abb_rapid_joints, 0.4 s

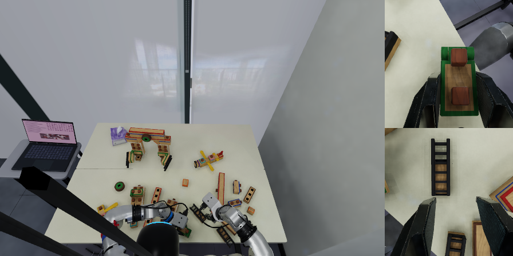R joints -26 -84 5 -30 80 71 13, 237 -181 102, 36 32 -88, 67 -74 0, 41. L joints -81 41 -84 -12 -44 24 -43, 179 -59 44, -32 -60 -73, -89 46 1, 31. Camera -62 -68 1000, 68 -4 -73, -3 -100 2
T_ROB_R: MoveAbsJ [-26.3,-84.1,5.2,-29.8,80.0,70.9,12.7], vmax, fine, tool0;
T_ROB_R: g_MoveTo 40.8;
T_ROB_L: MoveAbsJ [-80.6,41.3,-84.4,-11.8,-44.4,24.2,-42.7], vmax, fine, tool0;
T_ROB_L: g_MoveTo 31.3;

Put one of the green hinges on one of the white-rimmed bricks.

T_ROB_R: g_MoveTo 41.1;
T_ROB_L: MoveAbsJ [-86.1,47.9,-79.4,-1.7,-50.1,21.7,-57.9], vmax, fine, tool0;
T_ROB_L: g_MoveTo 0.0;
